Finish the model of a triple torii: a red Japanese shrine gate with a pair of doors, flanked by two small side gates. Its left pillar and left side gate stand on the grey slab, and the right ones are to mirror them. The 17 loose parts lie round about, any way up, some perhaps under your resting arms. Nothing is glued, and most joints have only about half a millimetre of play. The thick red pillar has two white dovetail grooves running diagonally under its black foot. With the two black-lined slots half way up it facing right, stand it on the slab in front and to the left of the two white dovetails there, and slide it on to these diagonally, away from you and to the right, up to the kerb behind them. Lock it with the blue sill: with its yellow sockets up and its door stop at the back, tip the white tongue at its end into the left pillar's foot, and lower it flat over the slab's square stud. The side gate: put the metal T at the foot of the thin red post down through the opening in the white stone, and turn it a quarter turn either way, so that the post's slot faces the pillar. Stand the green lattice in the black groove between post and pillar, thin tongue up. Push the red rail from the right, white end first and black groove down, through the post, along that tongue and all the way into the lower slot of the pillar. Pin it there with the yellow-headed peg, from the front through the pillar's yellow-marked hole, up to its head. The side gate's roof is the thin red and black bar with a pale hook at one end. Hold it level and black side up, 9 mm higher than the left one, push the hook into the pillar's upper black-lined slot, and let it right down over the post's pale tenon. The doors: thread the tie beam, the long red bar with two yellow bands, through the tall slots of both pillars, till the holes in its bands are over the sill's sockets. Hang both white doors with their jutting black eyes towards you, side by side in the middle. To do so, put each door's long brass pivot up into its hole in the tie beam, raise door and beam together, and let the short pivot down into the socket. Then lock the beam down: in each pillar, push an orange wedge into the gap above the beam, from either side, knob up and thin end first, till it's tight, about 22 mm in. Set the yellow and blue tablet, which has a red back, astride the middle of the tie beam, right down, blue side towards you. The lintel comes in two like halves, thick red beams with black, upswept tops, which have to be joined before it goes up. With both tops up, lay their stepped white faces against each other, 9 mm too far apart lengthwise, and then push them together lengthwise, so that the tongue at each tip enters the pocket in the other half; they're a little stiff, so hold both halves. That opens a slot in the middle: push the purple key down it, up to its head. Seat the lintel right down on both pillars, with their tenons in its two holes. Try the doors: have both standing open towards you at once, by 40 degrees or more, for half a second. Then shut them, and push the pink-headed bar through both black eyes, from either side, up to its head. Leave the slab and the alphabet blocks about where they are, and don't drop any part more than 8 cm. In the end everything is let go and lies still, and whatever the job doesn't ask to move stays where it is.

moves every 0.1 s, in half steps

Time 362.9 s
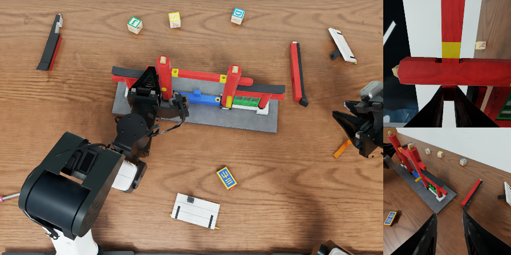C571 R577670318445549567578500563034 L479685349513500599501600500016

hold
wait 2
L494502501500498500500
L492502501499496503500
L492502501
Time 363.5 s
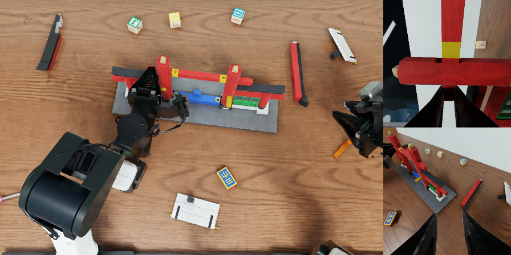C571 R577670318445549567578500563034 L479685349512501599501600499016

L492502501
L492498501
L492498501
L492498501
L494498501
L496498500
L496498500
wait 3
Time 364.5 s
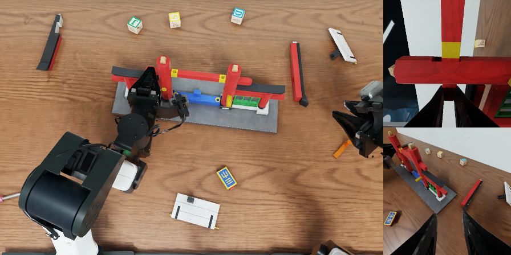C571 R577670318445549567578500563034 L479685349511501599500600499016

L500498500502500499514
L500498500502500499511
L500500500499500498505
hold
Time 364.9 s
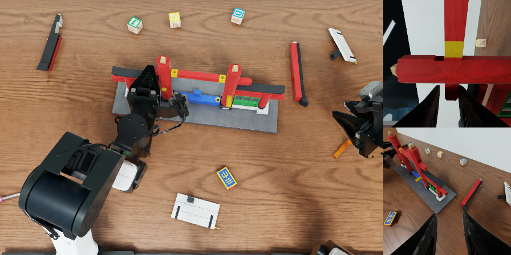C571 R577670318445549567578500563034 L478685349511500599500600500027

hold
hold
hold
hold
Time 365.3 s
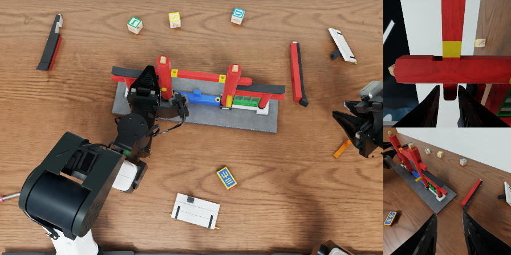C571 R577670318445549567578500563034 L478685349511501599500600499027

hold
hold
hold
L503500486
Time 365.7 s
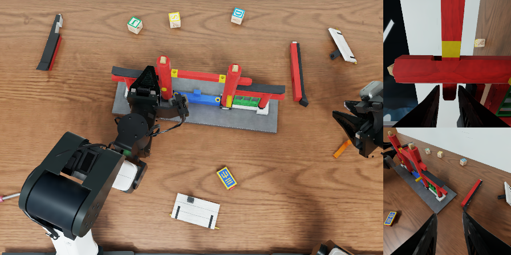C571 R577670318445549567578500563034 L478685349511501599500600499027

L503500472
L498500460
L497492453502502499500
L505508456494504496515
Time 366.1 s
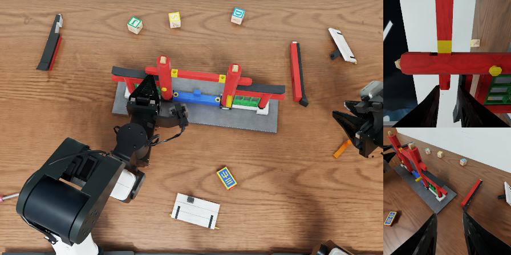C571 R577670318445549567578500563034 L478687343512503599500600497031

L518522460486506493515
L539540468474510489507
L552548474467512488500
L543528484477510488500
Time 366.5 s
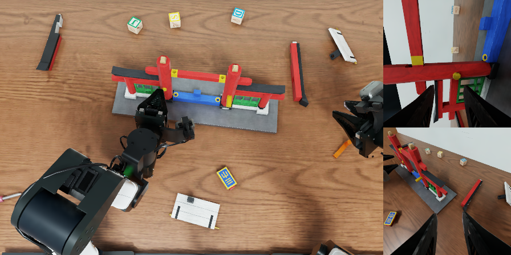C571 R577670318445549567578500563034 L484697337518521596500598478042

L554512494482512488500
L568508501480514489500
L565494505487514490500
L572490500486516488500
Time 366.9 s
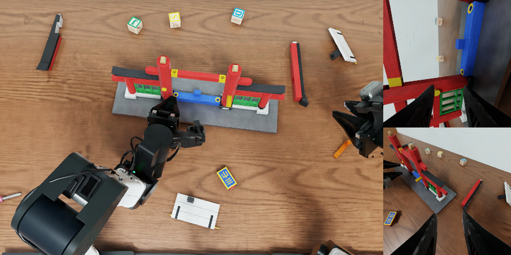C571 R577670318445549567578500563034 L491703335522536591499593464042

L579498492478518490500
L573496493483518490500
L577488487482518488500
L579494477475520491500
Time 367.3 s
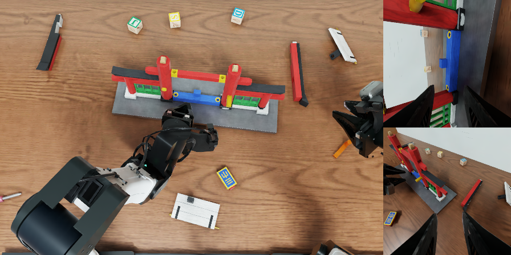C571 R577670318445549567578500563034 L500708331528551581494585448042

L570488481481516491500
L572480476480516489500
L574484464473516492500
L564480472481514491500
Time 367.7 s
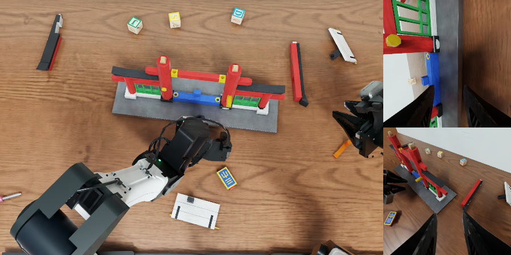C571 R577670318445549567578500563034 L509712324532566568488574434042

L566472467480512489500
L562476452472512495500
L555474461479512492500
L556464459480510489500
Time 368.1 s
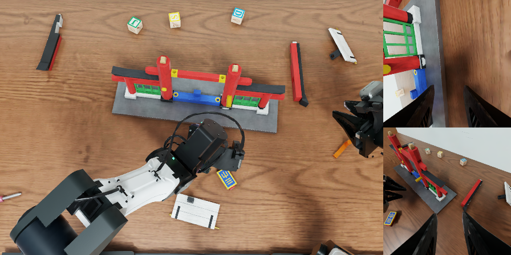C571 R577670318445549567578500563034 L515713316533577555483562424042

L550466444472510497500
L547468452476510495500
L547460452478508494500
L537464439473506498500
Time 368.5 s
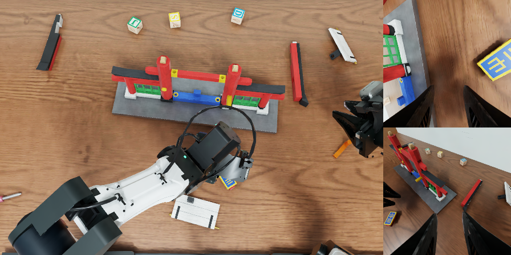C571 R577670318445549567578500563034 L517712306529587540476547415042

L535466446478506499500
L524474450480502504500
L505488446478498514500
L492494436475498524500
